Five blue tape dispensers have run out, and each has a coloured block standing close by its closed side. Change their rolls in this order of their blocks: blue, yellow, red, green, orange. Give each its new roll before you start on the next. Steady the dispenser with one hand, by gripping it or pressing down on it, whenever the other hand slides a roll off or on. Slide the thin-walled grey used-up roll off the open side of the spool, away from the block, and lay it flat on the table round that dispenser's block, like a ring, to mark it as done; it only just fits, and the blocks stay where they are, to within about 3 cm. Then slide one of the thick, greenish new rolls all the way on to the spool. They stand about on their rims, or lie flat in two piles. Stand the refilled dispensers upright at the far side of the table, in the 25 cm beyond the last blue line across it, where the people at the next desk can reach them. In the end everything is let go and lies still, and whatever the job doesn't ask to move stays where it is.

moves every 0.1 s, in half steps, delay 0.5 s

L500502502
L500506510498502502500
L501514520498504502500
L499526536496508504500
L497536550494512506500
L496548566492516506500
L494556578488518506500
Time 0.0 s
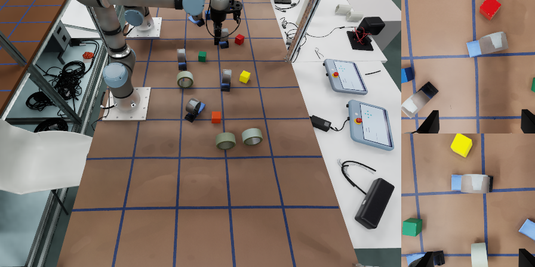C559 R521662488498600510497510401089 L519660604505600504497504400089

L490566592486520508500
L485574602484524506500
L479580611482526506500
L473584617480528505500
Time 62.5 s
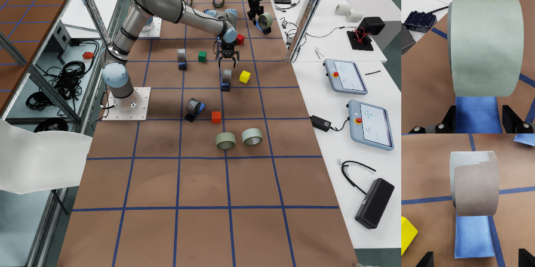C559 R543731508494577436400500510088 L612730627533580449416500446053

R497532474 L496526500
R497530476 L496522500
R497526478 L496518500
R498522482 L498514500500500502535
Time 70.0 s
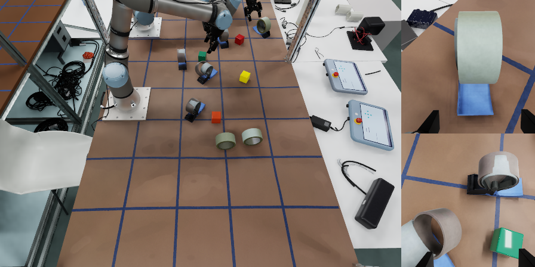C559 R510704526458591502485490598089 L607728634533579448416499446088

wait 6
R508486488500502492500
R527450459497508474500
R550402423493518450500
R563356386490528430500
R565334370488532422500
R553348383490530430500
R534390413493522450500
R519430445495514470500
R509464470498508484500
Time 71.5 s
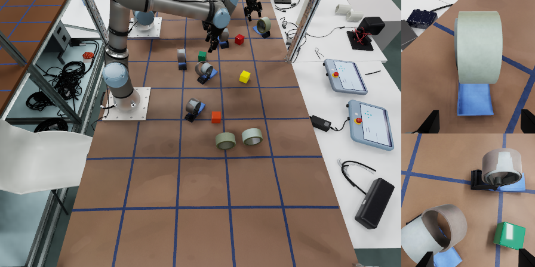C559 R513699522467594502487493599088 L607728634533579448416499446088

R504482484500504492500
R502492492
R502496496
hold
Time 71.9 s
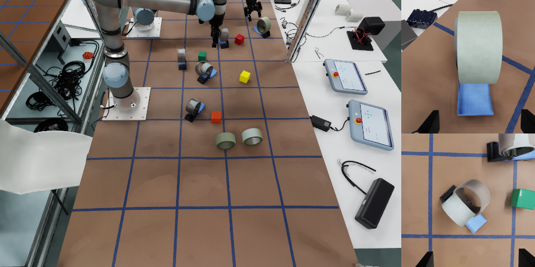C559 R520682508495600501497499600088 L607728634533579448416499446088

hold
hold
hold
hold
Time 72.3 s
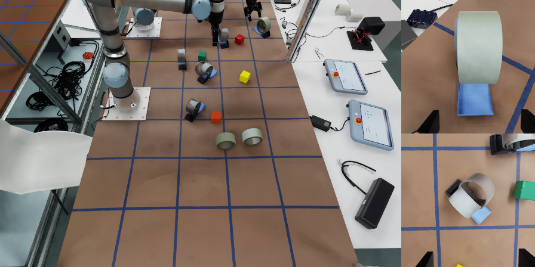C559 R520679506500600500500500600088 L607728634533579448416499446088

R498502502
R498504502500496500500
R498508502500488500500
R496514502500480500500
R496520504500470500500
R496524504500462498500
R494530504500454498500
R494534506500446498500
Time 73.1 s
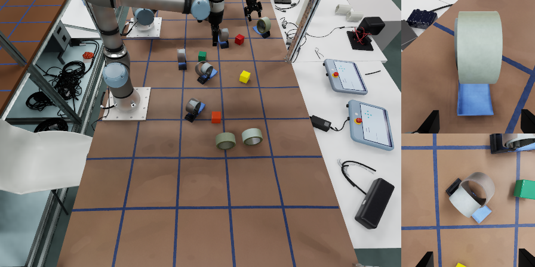C559 R521678505500600500500500600088 L607728634533579448416499446088

R492538506500438498500
R490542506500432496500
R488546508498426496500
R486550508498422496500
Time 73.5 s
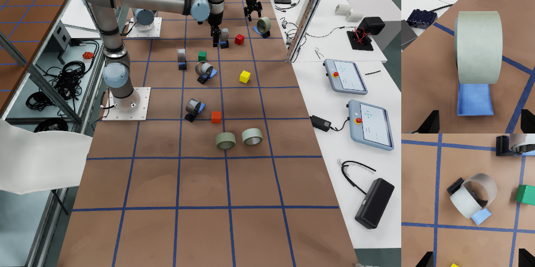C559 R520680506500600501489500599088 L607728634533579448416499446088

R484550508498416496500
R482552506498412496500
R482554506498408496500
R480554507498406494500
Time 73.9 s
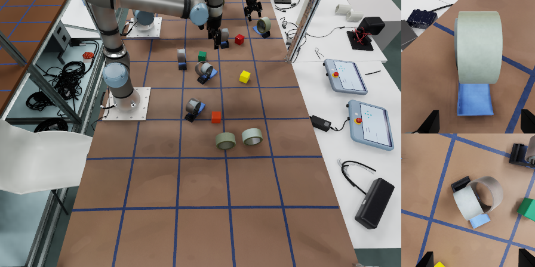C559 R519685506501600501465500594088 L607728634533579448416499446088

R478554507498404494500
R476554509498404494500
R474554509496402494500
R474554507496402494500
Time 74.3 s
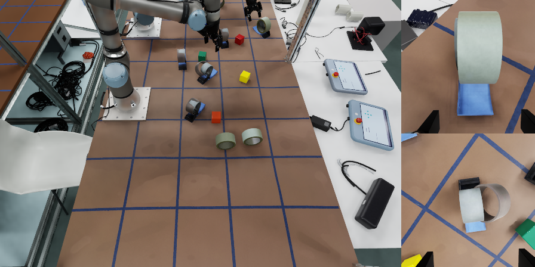C559 R518691507502600501436501577088 L607728634533579448416499446088

R472552507496404494500
R472550507494406494500
R472548505494408494500
R472546505494410494500
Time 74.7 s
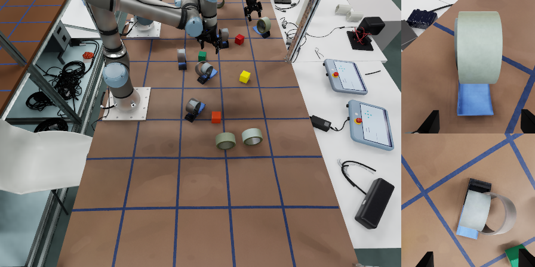C559 R515698508504600501409503542088 L607728634533579448416499446088

R472544505494414494500
R472542503494418494500
R474538503494422494500
R474536503494428494500
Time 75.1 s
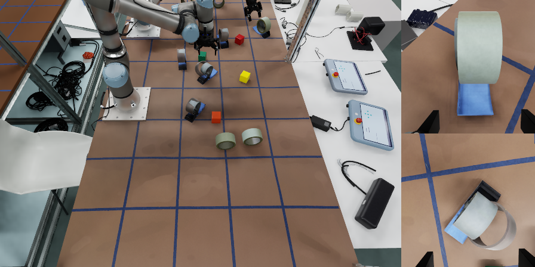C559 R512704509506600502400506508088 L607728634533579448416499446088

R476532503496434496500
R478528503496442496500
R482524500496448496500
R484520502496456496500
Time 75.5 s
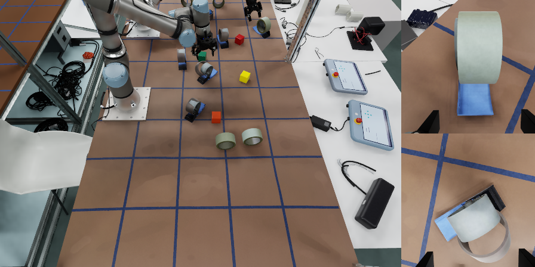C559 R509710510507600502404508472088 L607728634533579448416499446088

R488516500498466496500
R490510500498476498500
R494506500498484498500
R496502500500490500500
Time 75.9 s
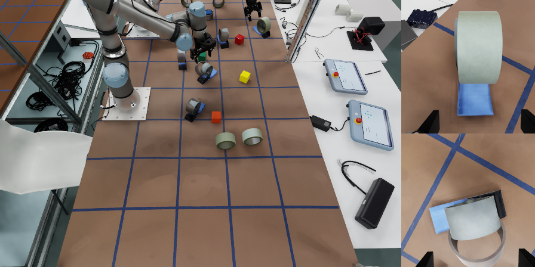C559 R506714510509600502416508447088 L607728634533579448416499446088

hold
hold
hold
L494486488500502500500
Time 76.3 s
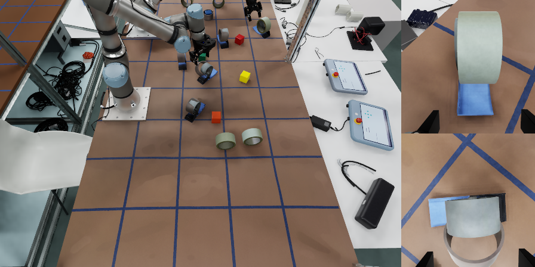C559 R504716510510600502425509434088 L607728634533579448416499446088

L481450462500512502500
L460404429500524504500
L439362400500536504500
L427344388500540504500
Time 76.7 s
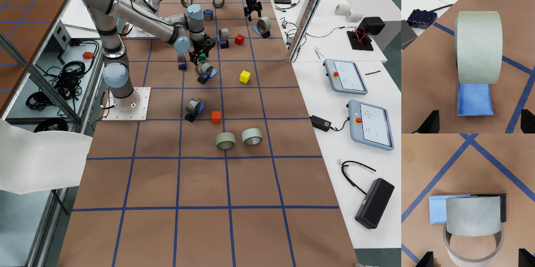C559 R504716510510600503427509432088 L607728634533579448416499446088

L431358400500536502500
L448396427500526500500
L467434453500516500500
L481464474500508500500
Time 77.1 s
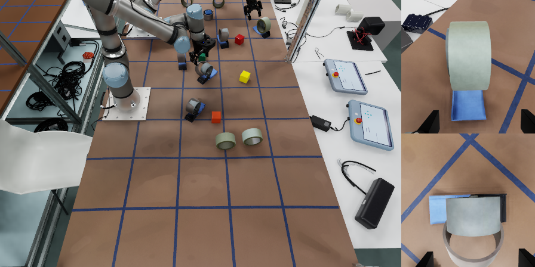C559 R504716510510600503428509431088 L605723630530579446413499450088

L492482486
L498490494
L500494498
hold
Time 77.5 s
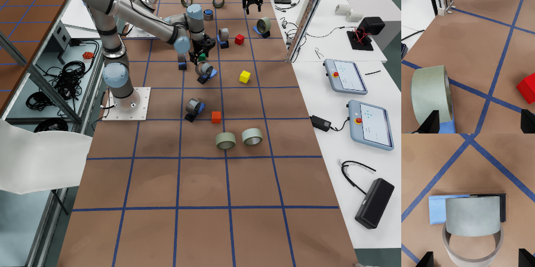C559 R504716510509600503427509432088 L597707618521579443407498463088

hold
hold
hold
L496506484500504500500
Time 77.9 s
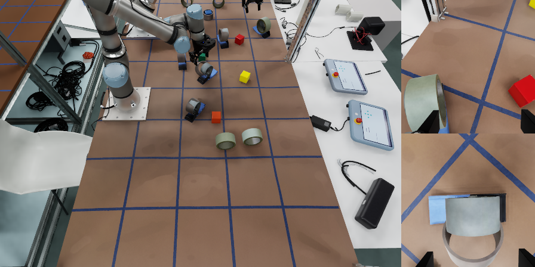C559 R504716510509600503427509432088 L596703616519579442406497465088

L480522439500518500500
L457542373498538502500
L422566296496560502500
L429562320496554502500
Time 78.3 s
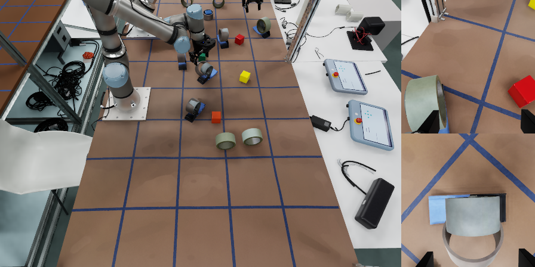C559 R504716510509600503427509432088 L596703616519579442406497466088

L398576271494570502500
L359586232490584504500
L378574277490570504500
L339582244486584504500
L375560313490562504500
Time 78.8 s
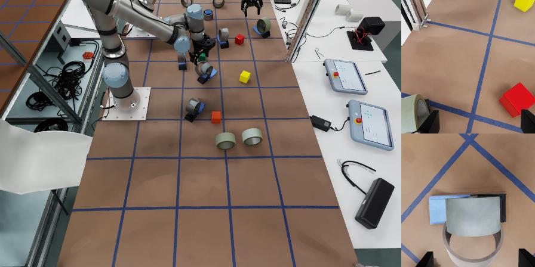C559 R504716510510600503427509432088 L590707600509579439402497482088

L336568284486574504500
L372552339490556504500
L335560310484568504500
L307562301482574504500
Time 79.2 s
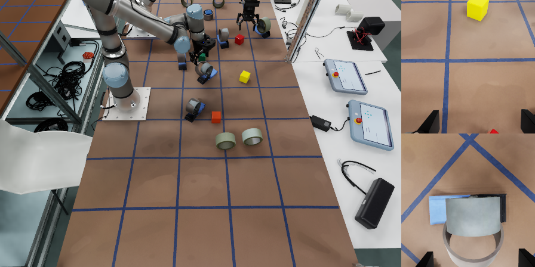C559 R504716510510600503427509432088 L578715575492577437400496509088

L340552340484560504500
L328550345482562506500
L338546366484556506500
L363538394486546506500
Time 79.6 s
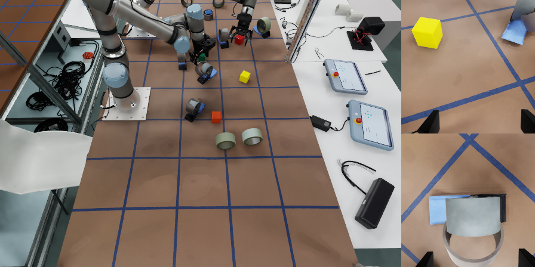C559 R504716510510600503427509432088 L561722551473574438407496536088

L400528427490532504500
L439518456494520502500
L467512477498510502500
L482510490
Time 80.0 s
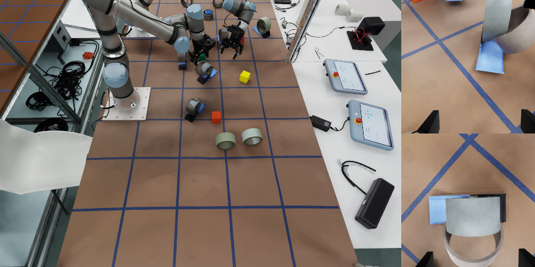C559 R504716510510600503427509432088 L541728530456569443420498560088

L490508496
L494508498
L496506500
L498504500
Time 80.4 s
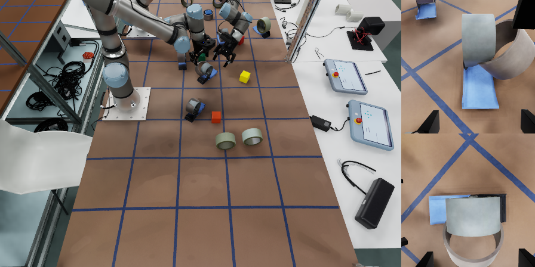C559 R504716510510600503427509432088 L528731519446566448431501572088

hold
hold
hold
hold
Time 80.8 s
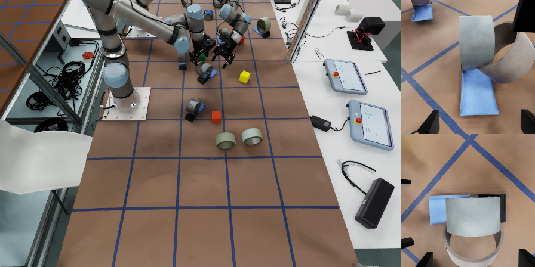C559 R504716510510600503427509432088 L527731518445566449432500573088

hold
L494506496
L490510492
L488512490
L486514488
L484516486
L484516486
L488512488
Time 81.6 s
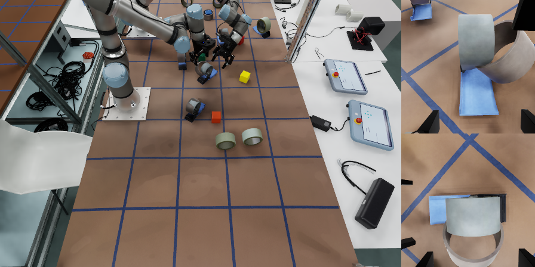C559 R504716510510600503427509432088 L526732518445566449432500573088

L488512488
L490512490
L490512490
L490512490
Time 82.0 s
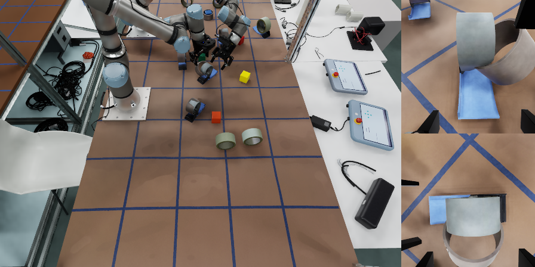C559 R504716510510600503427509432088 L525734517445566449432500573088

L492510490
L492510490
L492510492
L492510492
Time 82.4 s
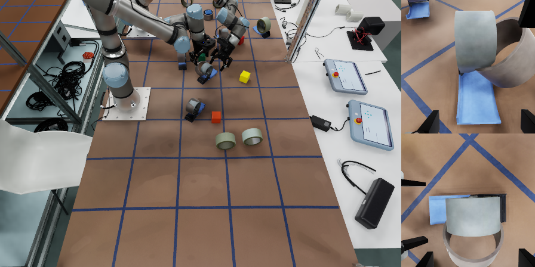C559 R504716510510600503427509432088 L523735516445566449432500573088

L494508492
L494508492
L494506494
L494506494
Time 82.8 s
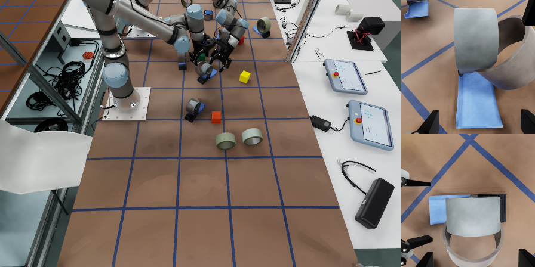C559 R504716510509600503427509432088 L522736515445566449432500573088

L494506494
L496506494
L496506494
L496506494
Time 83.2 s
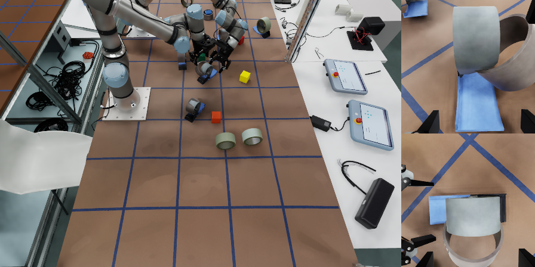C559 R504716510509600503427509432088 L521737514445566449432500573088

L496506494
L496504494500500500460
L496504496500500500460
L496504496500500500460
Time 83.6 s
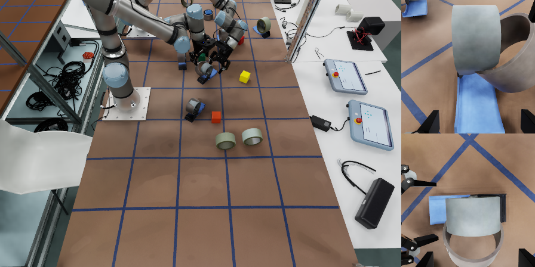C559 R504716510509600503427509432088 L521738514445566449432500573088

L498502496
L498502496498500500460
L498502496498500500460
L498502498498500500460
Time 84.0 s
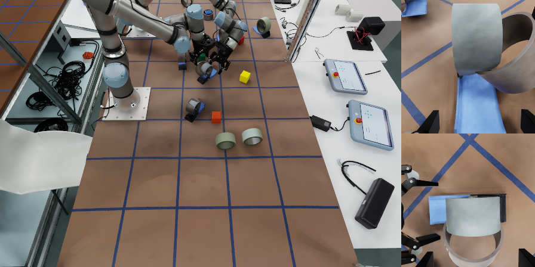C559 R504716510509600503427509432088 L520739513445566449432500573088

L500502500500500498460
L500502500500500500460
hold
hold
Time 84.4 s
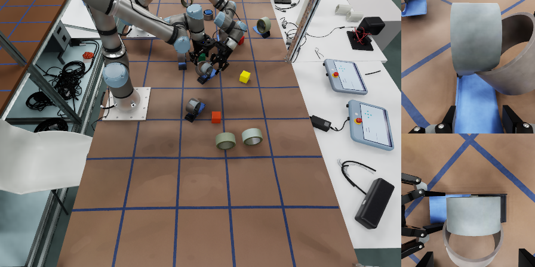C559 R504716510509600503427509432088 L520739513445566449432499573054

hold
hold
hold
hold
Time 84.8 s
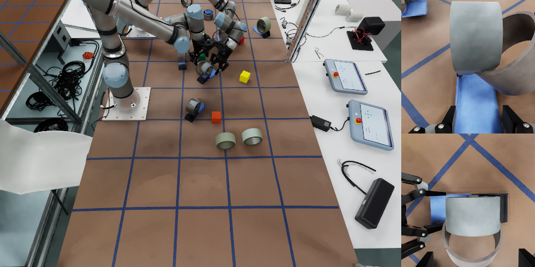C559 R504716510509600503427509432088 L520739513445565448431500573054

hold
R504510502496504502500
R506520506492506504500
R508522504492506504500
R506522504492504504500
R506524502
R504526500
R504528500
R504530500
R504534500
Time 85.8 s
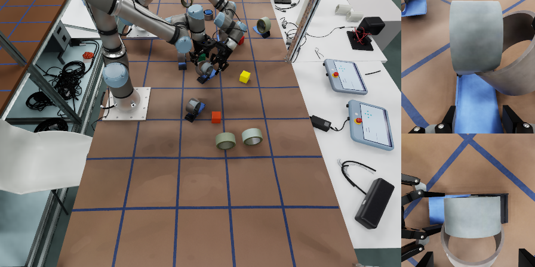C559 R504718510508600500426506433088 L520739513445566448432500573054

R502534500
R502536500
R502534498
R502532498
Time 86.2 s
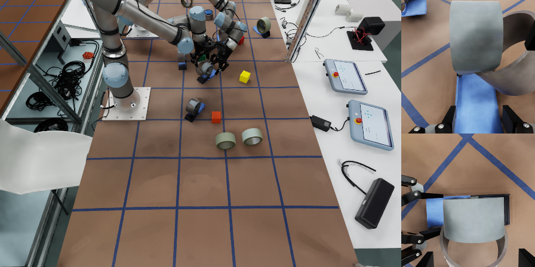C559 R505721510507600499426504433088 L520739513445566448432500573054

R504530498
R504526498
R502522498
R502516498
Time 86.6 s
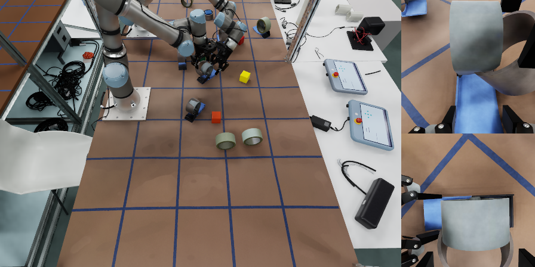C559 R505725511507600499426504433088 L520739513445565448431500573054

R502512498
R502508498
R502506498
R502506498500500498460
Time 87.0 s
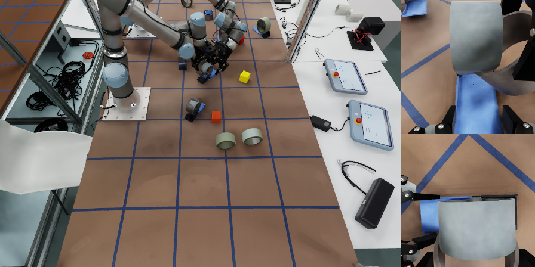C559 R505728511507600499426504433088 L520739513445565448431500573054

R500504498500500498460
R500504498500500500460
hold
R500504500500500500460
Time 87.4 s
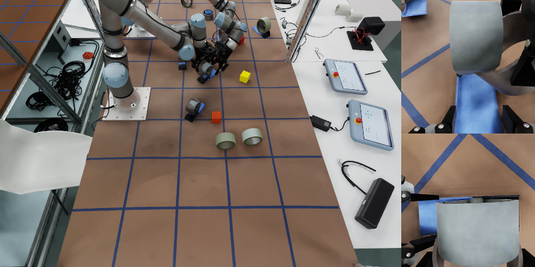C559 R505730511507600499426504433088 L520739513445565448431500573054

R500502500500500500460
R500502500500500500460
R500500500500500500460
R492498508
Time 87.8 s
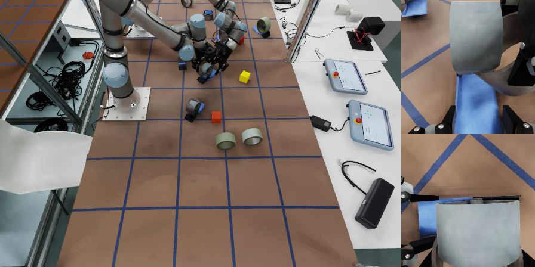C559 R506730510508600499426505433080 L520739513445565448431500573054

R486496514
R481492521
R475490527
R473488531
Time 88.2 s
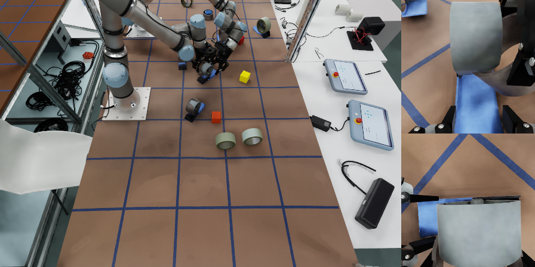C559 R506730510508600498426505433080 L520739513445565448431500573054

R471486533
R475484531
R477484529
R481488523
R484480518 L500488500
R486472516 L500478500
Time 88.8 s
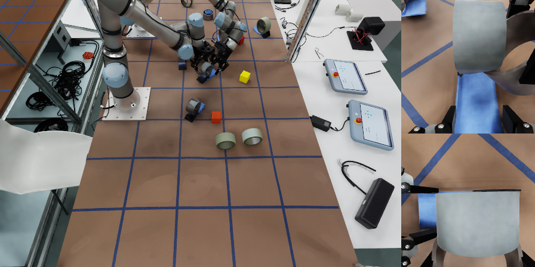C559 R503730513508600498426505433080 L520739513445565448432500573054

R488464514 L500468500
R490458514 L500462500
R492454514 L500458500
R492454514 L502456500
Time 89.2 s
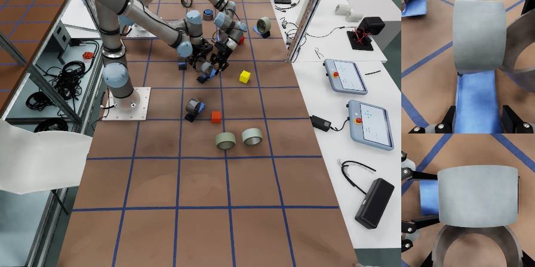C559 R501728516508600498426505433080 L520739513445565448432500573054

R494464510 L502466500
R496474508 L502476500
R498482506 L502484500
R500488504 L502490500
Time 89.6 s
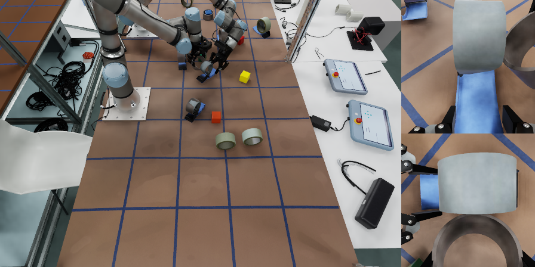C559 R499725518508600498426505433080 L520737513445565448432500573054

R500492502 L502494500
R500494502
hold
hold
